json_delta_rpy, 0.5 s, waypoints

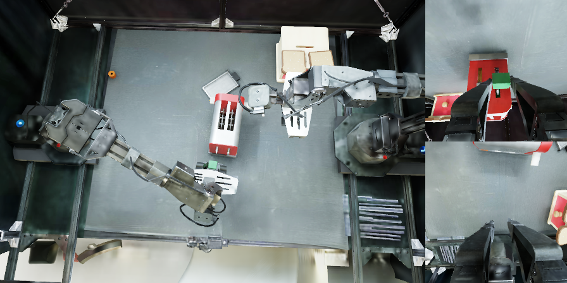R -2 -170 259, 0 9 -100, 100 -1 0, 17. L -98 13 104, 50 -5 -87, 10 99 0, 23. Camera -277 1 1035, 26 2 -97, 4 -100 -1

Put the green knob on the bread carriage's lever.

{"right": {"rotation": {"roll": -0.1, "pitch": 0.0, "yaw": -0.1}, "grip": 0.27}, "left": {"position": {"x": 4.4, "y": -4.5, "z": -1.0}, "rotation": {"roll": -0.1, "pitch": 0.0, "yaw": -0.2}, "grip": 0.00}}
